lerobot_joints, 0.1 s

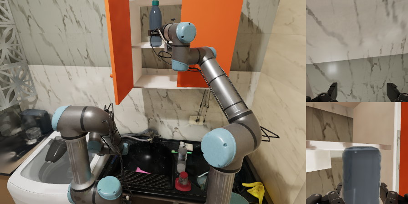R joints 125 -86 46 -140 -95 -1, 421 130 977, 86 52 -1, -52 86 -2, 66. L joints 95 -84 143 -268 -81 2, 406 527 507, 84 24 48, -25 97 -5, 88. Camera -545 1 996, 90 14 -41, 15 -99 0
{"right_j1.pos": 125.3, "right_j2.pos": -86.3, "right_j3.pos": 46.4, "right_j4.pos": -139.6, "right_j5.pos": -94.8, "right_j6.pos": -1.0, "right_grip.pos": 75, "left_j1.pos": 95.5, "left_j2.pos": -84.5, "left_j3.pos": 143.4, "left_j4.pos": -268.3, "left_j5.pos": -81.0, "left_j6.pos": 2.3, "left_grip.pos": 100}

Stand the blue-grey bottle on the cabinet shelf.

{"right_j1.pos": 126.2, "right_j2.pos": -83.6, "right_j3.pos": 42.1, "right_j4.pos": -137.4, "right_j5.pos": -96.5, "right_j6.pos": -1.0, "right_grip.pos": 29, "left_j1.pos": 95.5, "left_j2.pos": -84.5, "left_j3.pos": 143.4, "left_j4.pos": -268.3, "left_j5.pos": -81.0, "left_j6.pos": 2.3, "left_grip.pos": 100}
